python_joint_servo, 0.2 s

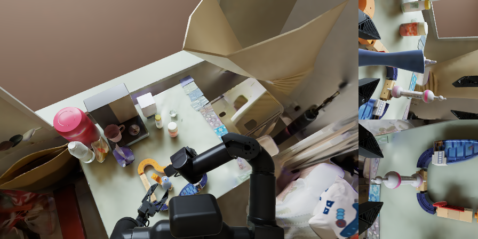R joints -107 -7 116 -120 -30 79 54, 367 -55 271, 19 -32 -93, 86 52 0, 71. L joints 47 25 -10 -103 7 -29 -8, 243 141 149, 84 -48 -26, -50 -87 1, 63. Camera 64 28 1450, 42 1 -91, 0 -100 -1
right.servo_j([-1.863, -0.126, 2.029, -2.101, -0.518, 1.372, 0.950])
right.gripper.move(0.071)
left.servo_j([0.819, 0.434, -0.180, -1.797, 0.114, -0.503, -0.146])
left.gripper.move(0.063)

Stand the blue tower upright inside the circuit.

right.gripper.move(0.072)
left.servo_j([0.866, 0.449, -0.160, -1.816, 0.119, -0.526, -0.142])
left.gripper.move(0.064)
